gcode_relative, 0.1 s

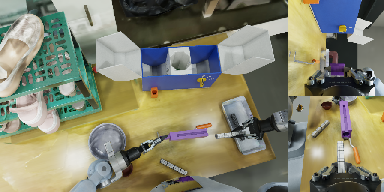R 203 -323 117, 3 68 -73, 99 -14 -8, 20. L 264 -43 125, 22 -97 -9, 3 -9 100, 30. Camera 170 71 1178, 26 -7 -96, -26 -97 0

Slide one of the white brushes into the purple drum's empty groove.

T1 G91 G1 X4.0 Y3.1 Z2.5 A0.0 B-0.1 C0.2 S0.0
T2 G91 G1 X0.0 Y0.0 Z0.0 A0.0 B0.0 C0.0 S0.0
